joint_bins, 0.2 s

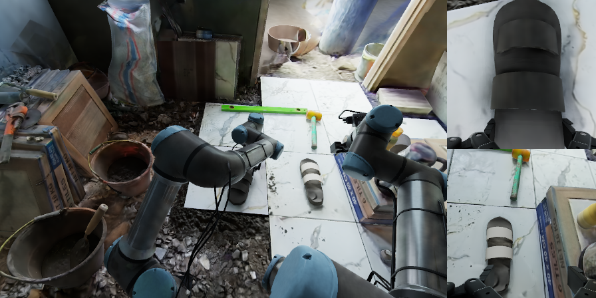R joints 61 -105 113 -125 -91 -209, 488 -380 337, 38 -24 -89, -5 -97 23, 88. L joints 56 -47 77 -101 -98 -17, 587 -14 12, -33 7 -94, 26 97 -2, 77. Camera -75 74 968, 65 3 -76, 8 -100 3

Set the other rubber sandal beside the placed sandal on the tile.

129 128 119 133 124 129 255 128 128 128 128 128 128 168
